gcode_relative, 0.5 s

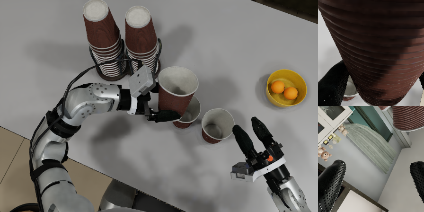R 325 -117 267, 63 77 7, -63 45 64, 75. L 324 57 243, 43 -85 -30, -79 -52 32, 71. Camera 67 -16 961, 31 13 -94, 38 -92 0

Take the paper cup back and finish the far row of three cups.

T1 G91 G1 X16.1 Y-28.0 Z4.3 A32.6 B23.3 C7.1 S75.0
T2 G91 G1 X14.8 Y71.8 Z-59.7 A3.2 B-12.1 C27.6 S67.4
